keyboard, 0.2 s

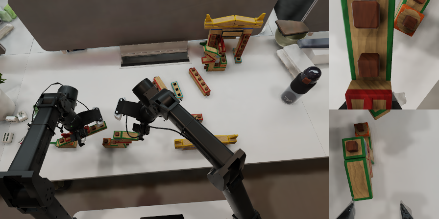R -116 725 319, -49 87 7, 14 0 99, 44. L -340 782 300, -1 100 -1, 42 0 -91, 31. Camera 903, -2 89 46, 100 2 0

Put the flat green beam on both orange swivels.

L> a3 f19 s8 e14 x12
